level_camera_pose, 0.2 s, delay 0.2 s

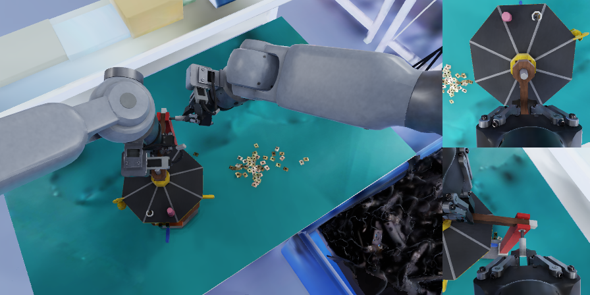R -91 662 416, -51 83 22, -3 -27 96, 12. L -144 672 324, 0 97 23, -100 0 -1, 12. Camera 906, 0 89 45, 100 0 0
R477665354449583522497473596012 L464668331500597523400500499012

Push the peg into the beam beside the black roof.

R475665354449583521496473596000 L464668331500597523400500499000
